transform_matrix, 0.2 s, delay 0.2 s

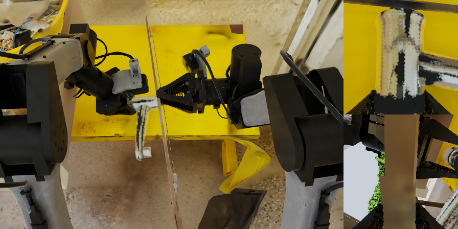R 365 30 121, -4 100 -4, 20 -3 -98, 33. L 402 115 25, 4 -51 -86, -99 -11 2, 42. Camera -9 8 709, 49 0 -87, -1 -100 -1
right matrix: 0.979 0.199 -0.040 0.365 0.048 -0.033 0.998 0.030 0.197 -0.979 -0.041 0.121; gripper: 0.033
left matrix: 0.107 -0.993 0.042 0.402 -0.852 -0.113 -0.510 0.115 0.512 0.019 -0.859 0.025; gripper: 0.042

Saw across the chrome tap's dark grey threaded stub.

right matrix: 1.000 -0.011 -0.013 0.296 0.013 -0.070 0.997 0.017 -0.012 -0.997 -0.070 0.075; gripper: 0.000
left matrix: 0.089 -0.995 0.037 0.402 -0.864 -0.096 -0.494 0.116 0.495 0.012 -0.869 0.021; gripper: 0.000
